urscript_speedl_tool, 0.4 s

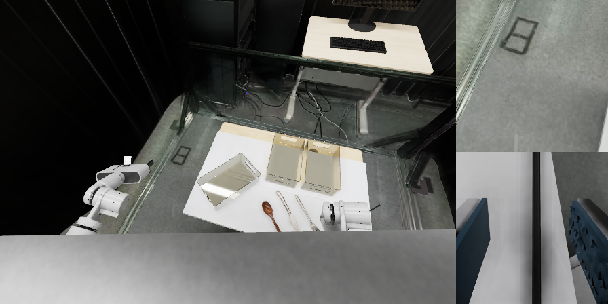R 396 842 109, 41 89 -20, -44 0 -90, 36. L -416 755 459, -1 67 75, 100 -1 2, 94. Base. Camera 887, -2 83 56, 100 3 0

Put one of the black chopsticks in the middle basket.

speedl(in_tool([-0.016, 0.010, 0.030, -0.01, -0.01, 0.06]), a=5) # right
rq_move(193) # right
speedl(in_tool([0.000, 0.000, 0.000, 0.00, 0.00, 0.00]), a=5) # left
rq_move(0) # left
set_base([0.000, 0.000, 0.000])
